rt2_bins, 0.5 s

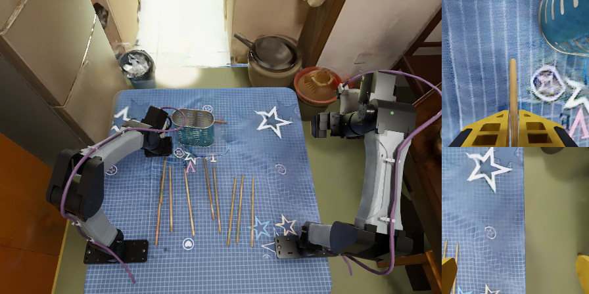R 274 -355 302, 46 0 -89, -2 -100 0, 93. L 345 169 47, 24 -13 -96, -1 -99 13, 3. Camera -110 -19 920, 47 -2 -88, -3 -100 1

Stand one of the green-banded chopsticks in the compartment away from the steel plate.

0 128 128 128 128 128 128 0 128 128 128 127 129 128 255
